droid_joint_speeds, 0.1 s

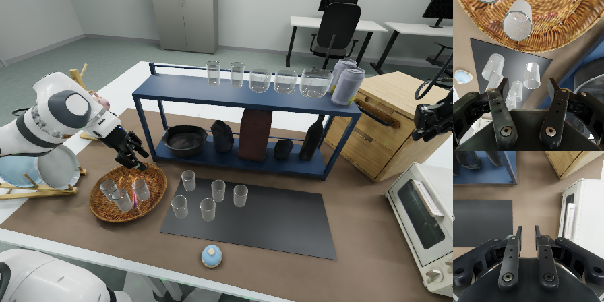R joints 6 -31 -4 -120 -2 103 1, 438 -373 404, 26 2 -97, 5 -100 0, 22. L joints -8 -28 19 -147 -22 118 93, 402 397 179, 11 -48 -87, 94 33 -5, 62. Camera -36 26 700, 72 13 -68, 19 -98 2

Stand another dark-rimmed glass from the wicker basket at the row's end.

[0.00, 0.00, 0.00, 0.00, 0.00, 0.00, 0.00, 0.75, 0.04, 0.00, 0.09, -0.13, 0.00, 0.05, 0.19, 0.30]
